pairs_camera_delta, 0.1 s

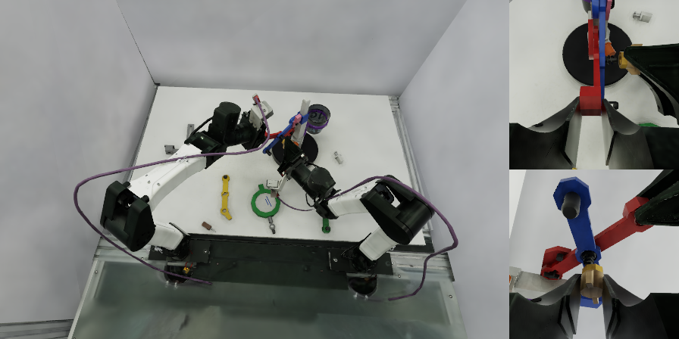R 110 -86 878, -61 -71 35, -28 -22 -93, 23. L 26 -108 848, 73 -26 63, 58 72 -38, 20. Camera 930, 0 -47 -88

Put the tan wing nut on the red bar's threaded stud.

R: position x=+1 y=+1 z=+4 rotation rx=-0.3 ry=+0.5 rz=+0.3 grip=-23 | L: position x=+0 y=+0 z=+0 rotation rx=+0.0 ry=+0.0 rz=+0.0 grip=-20
